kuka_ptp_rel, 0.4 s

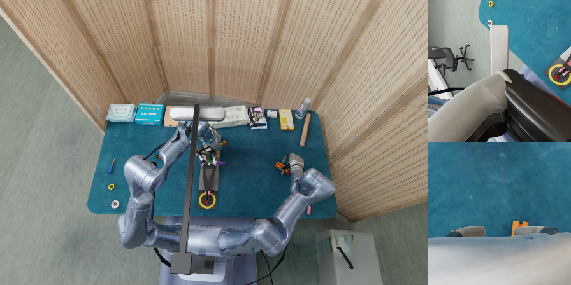R joints 57 -65 158 88 -26 -44 -162, 431 -405 89, 11 56 -82, 91 -39 -15, 36, tips -10 100 122, -23 126 146, -29 85 92, -45 83 82, -60 78 70. L joints -147 -57 30 -58 0 -68 42, 333 35 399, -37 60 -71, 38 -60 -71, 19, tips -3 95 111, 16 112 142, 19 65 66, 34 65 59, 50 71 53. Camera -83 -48 1322, 46 2 -89, 5 -100 0

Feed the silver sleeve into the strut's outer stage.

R: PTP_REL {A1 -0.72, A2 -7.72, A3 -0.68, A4 -3.98, A5 8.76, A6 -7.15, A7 -4.00}
R: GRIP(42.4)
L: GRIP(0.0)
